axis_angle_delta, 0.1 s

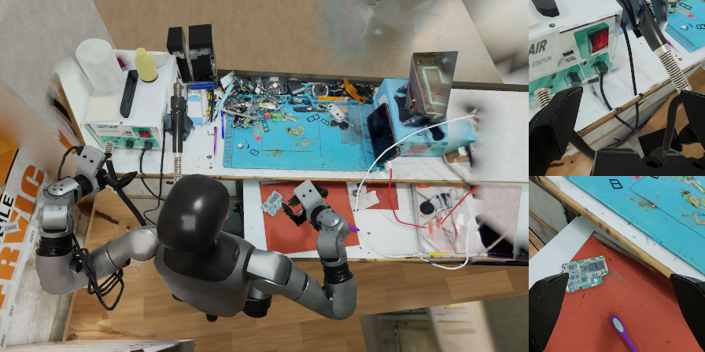R 220 -164 112, 50 59 -64, 78 -62 4, 82. L 156 287 206, 76 -28 -59, -33 -94 1, 82. Camera -58 -142 1021, 32 8 -94, 26 -97 0

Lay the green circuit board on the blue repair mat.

right position: -0.3 2.3 -2.6; rotation: -0.58 0.49 0.66 8.3
